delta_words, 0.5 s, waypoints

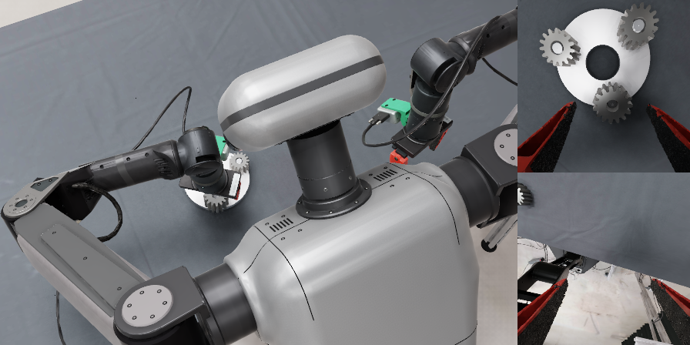R 287 1011 582, 3 99 -13, 74 7 67, 98. L -88 1130 577, 5 98 20, 97 0 -23, 81. Camera 1188, 0 88 48, 100 0 0

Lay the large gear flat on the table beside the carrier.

L right 3 down 26 tipaway 0 close 17
